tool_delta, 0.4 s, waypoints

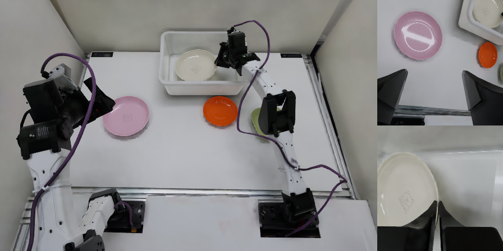R 132 797 750, -29 59 75, 93 34 9, 3. L -270 581 363, 7 59 81, 89 -41 22, 87. Camera 877, 0 89 46, 100 0 0

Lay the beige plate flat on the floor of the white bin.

R505497501500502500497 L499500501500500500500
